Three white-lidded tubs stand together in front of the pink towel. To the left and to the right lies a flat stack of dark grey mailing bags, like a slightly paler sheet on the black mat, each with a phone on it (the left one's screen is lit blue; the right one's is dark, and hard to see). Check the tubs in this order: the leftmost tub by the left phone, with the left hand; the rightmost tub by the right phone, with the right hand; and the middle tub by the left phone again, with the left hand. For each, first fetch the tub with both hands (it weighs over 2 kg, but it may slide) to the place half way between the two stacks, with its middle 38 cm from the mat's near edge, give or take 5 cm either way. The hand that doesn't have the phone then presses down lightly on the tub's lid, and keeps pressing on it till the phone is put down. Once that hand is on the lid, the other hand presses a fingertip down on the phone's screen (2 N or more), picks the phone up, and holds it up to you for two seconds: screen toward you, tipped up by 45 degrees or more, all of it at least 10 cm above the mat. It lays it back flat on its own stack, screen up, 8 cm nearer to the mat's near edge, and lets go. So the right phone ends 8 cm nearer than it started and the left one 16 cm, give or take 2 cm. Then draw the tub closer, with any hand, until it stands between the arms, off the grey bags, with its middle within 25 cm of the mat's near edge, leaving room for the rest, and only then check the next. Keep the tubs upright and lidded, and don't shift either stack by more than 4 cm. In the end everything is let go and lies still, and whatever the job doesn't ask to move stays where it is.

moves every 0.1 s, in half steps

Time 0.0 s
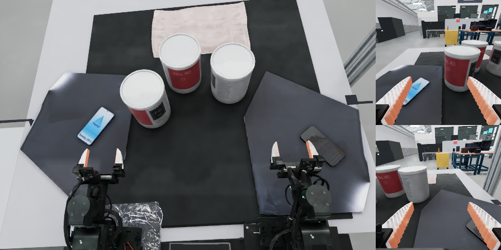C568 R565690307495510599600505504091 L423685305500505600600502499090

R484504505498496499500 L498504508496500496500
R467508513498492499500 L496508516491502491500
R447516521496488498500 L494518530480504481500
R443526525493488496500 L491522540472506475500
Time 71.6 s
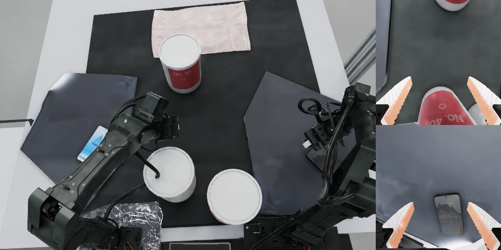C568 R592717319481598497590519540090 L465699329512593535599485505091

R365496609489576539500 L480478611502488452500
R361494607487576543500 L481474614505488451500
R360494606485576544500 L479476613505486451500
R360492606485574544500 L479482613503486450500
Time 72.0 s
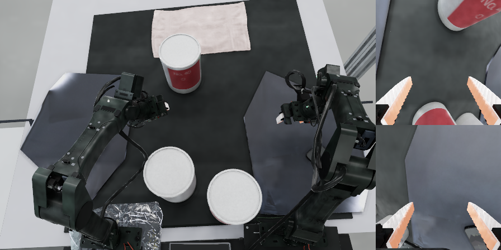C568 R572717337463593503593537508090 L458701345529589535592464517091

R362492605486574542500 L479484613504484448500
R367492601484570541500 L479488613504482448500
R369492596481568542500 L478490612502480447500
R373494593481566542500 L478494612502478447500
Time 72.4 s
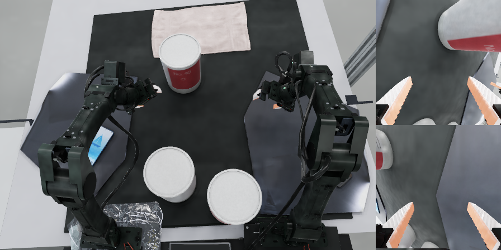C568 R553716356449585516582553480090 L452706362545581537578444528091

R376496588479564543500 L478496612502478447500
R378496582477562542500 L479496613499478448500
R379496580477560542500 L481496614499478448500
R381498581476560539500 L486494618499478448500
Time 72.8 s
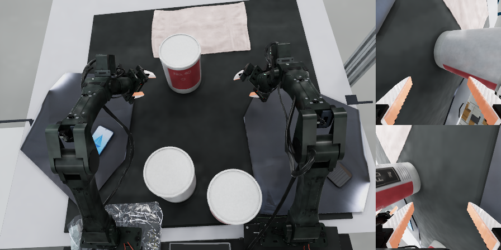C568 R535715373441574531562567458090 L448712379559569541558428538091

R381500581476560539500 L491492616499478448500
R388502576474558538500 L504488607497478452500
R397506571474556534500 L516484598496480455500
R411510565477552529500 L529480581496482462500
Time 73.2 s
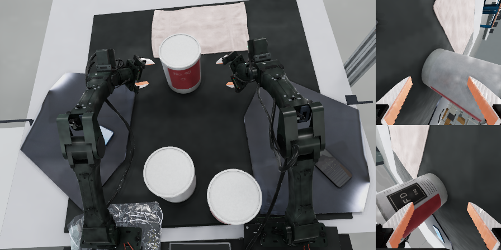C568 R519714385436565541538573443090 L448716394567558546539419544091

R421510563480548526500 L537478570498484468500
R436510553483542521500 L538478553498488472500
R446510545485536517500 L541478543498490477500
R460510531487528512500 L536476531499494484500
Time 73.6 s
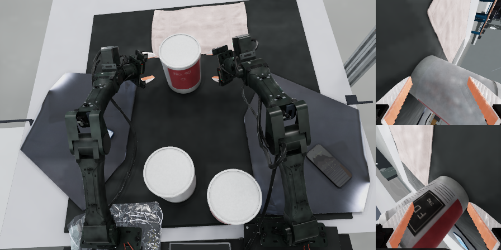C568 R508714395437560549516572432090 L452718402571550551523416549091

R468510524492522507500 L528474525502496487500
R478510513496516504500 L516470521506498492500
R483510507497510501500 L510470521507498495500
R486510502498506499500 L509472518508500497500
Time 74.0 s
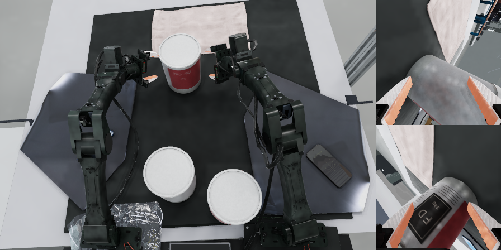C568 R506714397438559552510571430090 L454718403571548551520417551091

R484510501 L509472518508500497500
R484510501 L507474517508500497500
R484510501 L508474515508500497500
R487510500 L507480513508500497500
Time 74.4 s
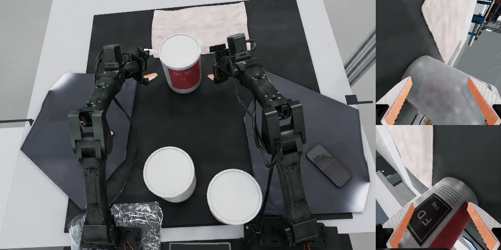C568 R505715397439560552509570430090 L454716405571547552519415550091

R491508500 L505486507
L503494504
hold
hold
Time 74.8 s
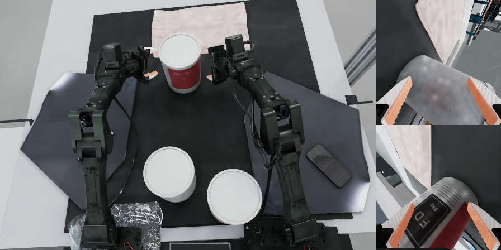C568 R504715397440560552509570429090 L455715405572545553519414548091

hold
hold
hold
R480506504 L519506503
R460514509 L540510504499500502500
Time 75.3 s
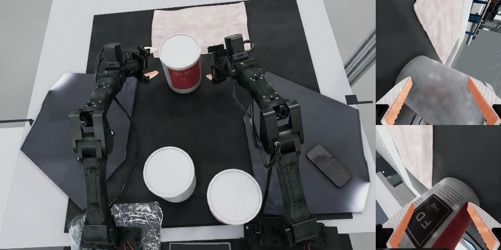C568 R504715398440560553509571430090 L455714406572545553518414548091

R455514504 L545510500
R461514494 L539508497
R446494482500492504500 L552500481496508498500
R418476472504482511500 L582498461495522493500
